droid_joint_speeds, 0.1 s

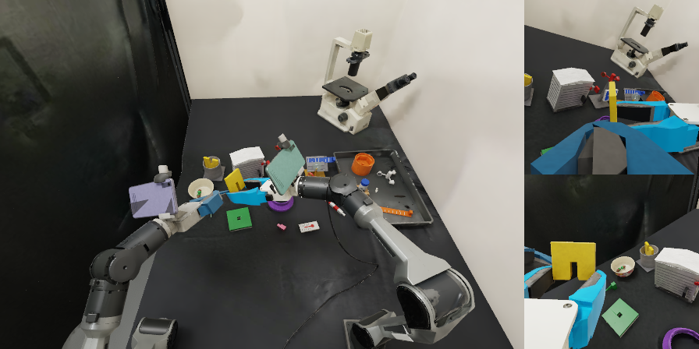R joints 23 82 -68 72 44 69, 341 73 265, 32 86 -40, 84 -45 -29, 67. L joints -3 49 -62 -36 44 142, 295 129 333, 85 -44 -28, -30 -85 42, 33. Camera -112 -6 858, 66 1 -75, 1 -100 -1

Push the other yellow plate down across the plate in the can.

[0.00, 0.00, 0.00, 0.00, 0.00, 0.00, 0.63, -0.02, 0.01, 0.01, 0.02, -0.03, -0.01, 0.78]
